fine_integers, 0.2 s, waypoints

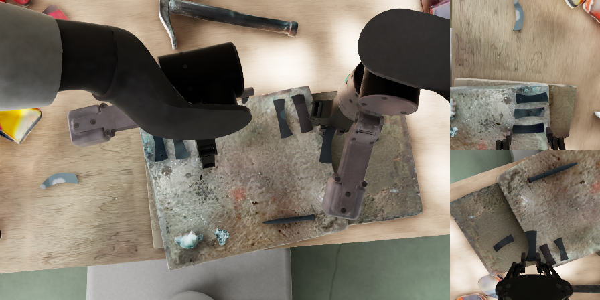R 335 -213 79, 0 -1 -100, 22 98 -1, 19. L 328 -19 59, -1 1 -100, 98 21 0, 65. Camera 151 -7 857, 19 -6 -98, -2 -100 6
33484,-21276,7857,-3483,-31219,117,1853,32795,-1941,5852,-19691,-24380,-24,6547

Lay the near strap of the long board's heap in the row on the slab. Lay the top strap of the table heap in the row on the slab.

34789,-17876,7357,-1604,-31373,112,557,32417,-395,6255,-19710,-24398,-10,6386
